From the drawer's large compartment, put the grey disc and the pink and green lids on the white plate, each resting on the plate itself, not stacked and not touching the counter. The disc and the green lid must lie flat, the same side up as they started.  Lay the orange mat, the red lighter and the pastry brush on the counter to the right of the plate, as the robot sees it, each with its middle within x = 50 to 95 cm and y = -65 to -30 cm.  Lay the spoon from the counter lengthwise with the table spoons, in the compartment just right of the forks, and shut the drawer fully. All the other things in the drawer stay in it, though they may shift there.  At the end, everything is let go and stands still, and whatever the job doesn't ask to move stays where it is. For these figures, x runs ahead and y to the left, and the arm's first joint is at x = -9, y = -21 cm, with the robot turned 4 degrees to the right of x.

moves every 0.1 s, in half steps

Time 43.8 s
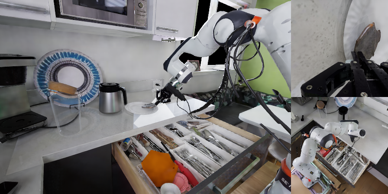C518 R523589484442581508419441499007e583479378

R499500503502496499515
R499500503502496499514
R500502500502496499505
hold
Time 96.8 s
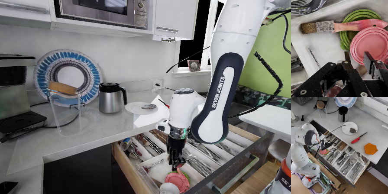C518 R537621374500600506525505403030e584459345

R498514494502494504500
R496508495502494504500
R496502495502494504500
R496498495502494504500
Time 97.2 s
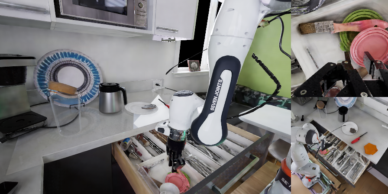C518 R537623374500600505526505403030e582460346

R498496494502494506500
R498496494502496504500
R500496494502496504500
R500498494502496504500
R500498494502496504500
R500498494502496504500
R500496494502496504500
R500496494502496504500
R500496494
R500496494
R500496496
R500496496
R502496495
R500496496
R500496496
R500496496
R500496496
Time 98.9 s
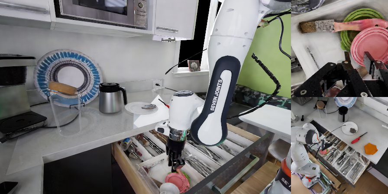C518 R536623374500600506526505404030e582460346

R500496496
R502498495
R504498494
R507498495
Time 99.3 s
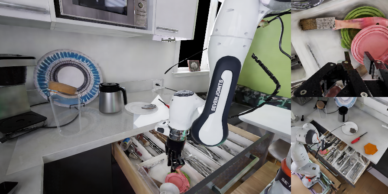C518 R535623374499600506528506404030e582460346

R507498495
R507498495
R512514497508500494500
R514526498513500490500
R512534497517502489500
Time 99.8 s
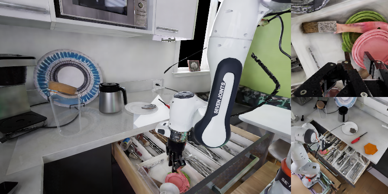C518 R537624375501600510529509405030e579461344

R504536494511504491500
R499534498508504494500
R496530506506504498500
R497526512
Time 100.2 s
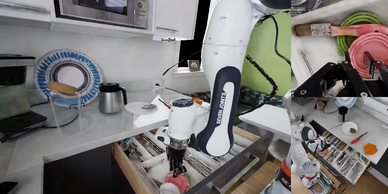C518 R538628373504599513529511405030e573464340

R494524511
R493524509
R492520508
R492514506
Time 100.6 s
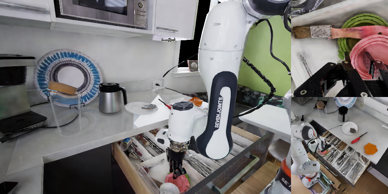C518 R538631374504599513529512405030e570466340

R493510505
R493506503
R493504503
R493504503
R493504503
R493504503
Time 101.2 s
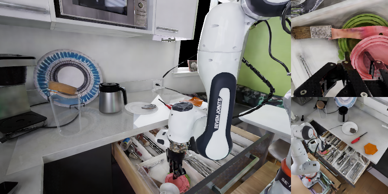C518 R538632374504599514529512405030e569467340

R493504503
R493504503
R494504502
hold
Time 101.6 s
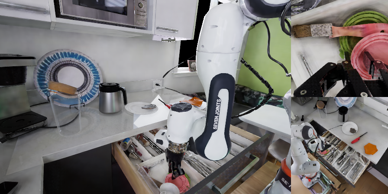C518 R537632374504599514528512405030e568467340

hold
hold
hold
R501500502499500498470
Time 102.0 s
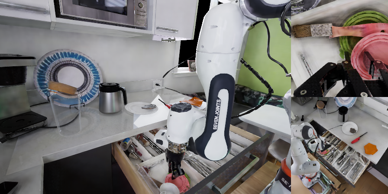C518 R537632374504599514528512405028e568467340

R501500502499500498470
R503500501499500498474
R504500500499500498483
R504500500499500498485
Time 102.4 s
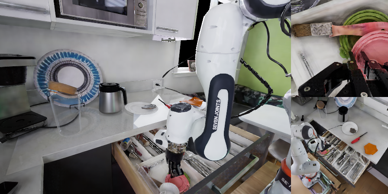C518 R537632374504599514528513405015e568467340

R504500500499500498485
R504500500499500498485
R504500500
R504500500
R504500500
R504500500
R504500500
R504500500
R504500500
R504500500
R504500500
R506500500
R506500500
R506500500
R506500500
R506500500
R506500500
R506500500
R506500500
R506500500
R507484506
R507470512
R502432525
R489396535
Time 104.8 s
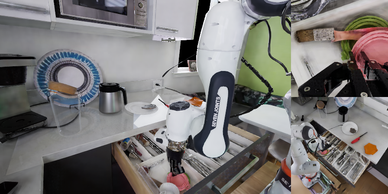C518 R539631376507599514527512404015e570466340

R473358544500498504490
R466334547499496507490
R471366530499496509490
R470368532498500512490
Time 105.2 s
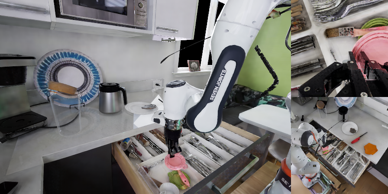C518 R536612385508599515526512404015e588456340

R470370537498506512490
R462366553497516512490
R454356565496524517490
R447362579495530519490
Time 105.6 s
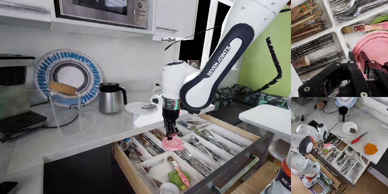C518 R533597393507599515519513403015e600452338

R444370589495532519490
R446400588495530519490
R447426585496528517490
R448448583495524515490
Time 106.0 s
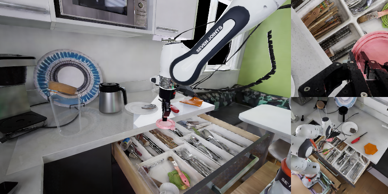C518 R528579409501599513498513401015e605451338

R454470561496516510490
R451482564496516510490
R448490572498518512490
R443492585498520512490
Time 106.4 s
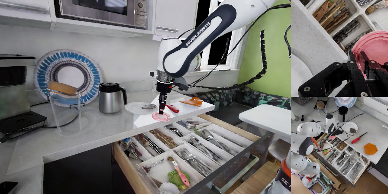C518 R524576419498599512487511401015e601452341

R450494571498516510490
R448498576498514510490
R445502580498516512490
R440502590498518512490
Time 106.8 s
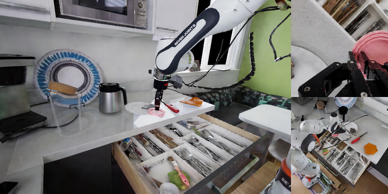C518 R520575429496599511477510403015e594455345

R447502575499514509490
R446504577499514509490
R443504581500514511490
R438502589498518512490
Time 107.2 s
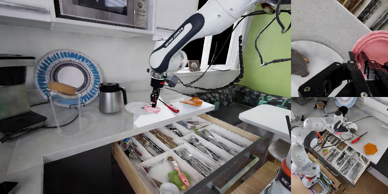C518 R516575441494599511467509406015e587459349

R445502575500514511490
R442504579498514512490
R438504580498516512490
R433504589498518512490
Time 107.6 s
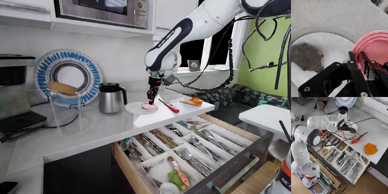C518 R513576451492599511460507409015e582463354

R440504573500514511490
R437506577500516511490
R433506578499520513490
R429504589499522513490
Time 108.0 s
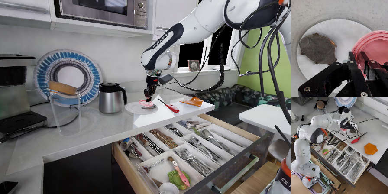C518 R509576463490599512451505413015e576470361

R436504575498518512490
R435506577498520512490
R432508581499522513490
R427508589500524515490
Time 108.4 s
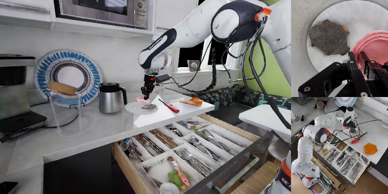C518 R505576474488599512443503418015e572478368

R433508574499518513490
R433514578499520513490
R430518582499522513490
R429518580500522515490
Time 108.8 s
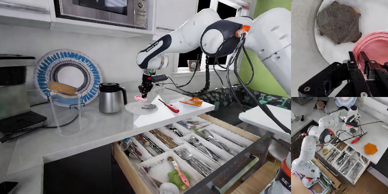C518 R501577485486598513434501425015e570487375

R434534565501514513490
R441546546500508511490
R446552531501504508490
R451540518501502508490
